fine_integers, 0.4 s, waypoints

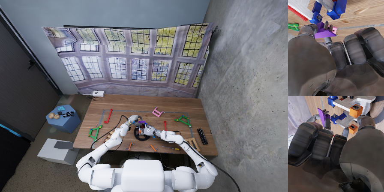R 428 -22 156, 51 7 -86, -42 -85 -32, 30, tips -53 -149 232, -50 -185 232, -23 -147 130, -4 -151 127, 16 -156 123. L 528 24 157, 5 -51 -86, 99 12 -2, 20, tips -66 151 222, -66 180 222, -30 149 127, -9 149 125, 11 154 120. Camera -87 5 1293, 65 0 -76, 2 -100 1
42760,-2223,15614,-27438,7427,-7217,2973,-5343,-14852,23226,-4980,-18525,23192,-2272,-14706,13012,-426,-15122,12743,1567,-15593,12339,52767,2405,15732,17900,20303,-5104,1981,-6627,15145,22180,-6608,18031,22208,-3011,14887,12722,-915,14923,12495,1053,15432,12016

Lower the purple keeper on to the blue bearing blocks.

42752,-2213,15613,-27434,7419,-7226,3136,-5333,-14882,23220,-4959,-18462,23175,-2272,-14706,13012,-424,-15117,12748,1567,-15593,12339,52766,1968,15150,17978,20198,-5045,0,-6622,15142,22178,-6596,18005,22202,-3012,14887,12722,-915,14923,12494,1053,15432,12016
